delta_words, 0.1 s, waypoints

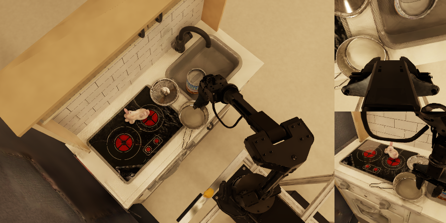R 110 784 269, -1 100 1, 83 0 56, 31. Camera 836, -1 96 29, 100 1 0

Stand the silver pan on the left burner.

R left 2 up 1 near 4 ccw 2 tipright 1 open 1
